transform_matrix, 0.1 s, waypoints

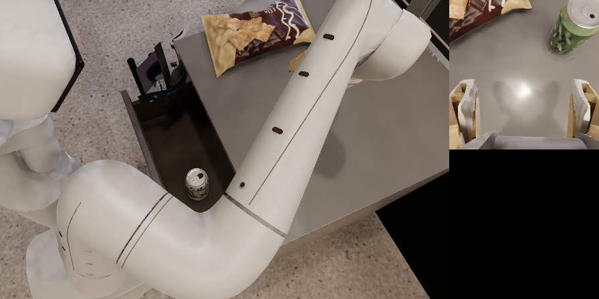R 601 -41 138, 29 41 -86, 81 -58 0, 109. Camera 227 -329 684, 18 36 -91, 89 -45 0
matrix: 0.505 0.813 0.290 0.601 0.702 -0.582 0.410 -0.041 0.502 -0.003 -0.865 0.138; gripper: 0.109

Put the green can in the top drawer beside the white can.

matrix: 0.506 0.813 0.289 0.663 0.703 -0.583 0.408 -0.039 0.500 -0.004 -0.866 0.146; gripper: 0.114
